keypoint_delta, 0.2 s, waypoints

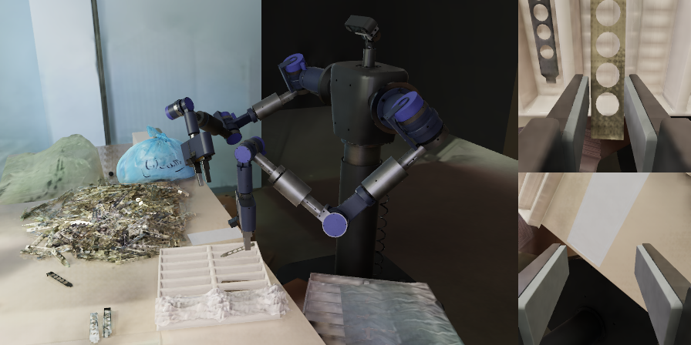R -205 704 1837, 23 83 -50, -66 52 55, 38. L -38 795 1501, 2 100 1, -16 0 99, 19. Camera 879, 0 34 94, 100 0 0

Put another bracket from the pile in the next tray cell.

R500500500497502502503498498 L498512496501500495499500504
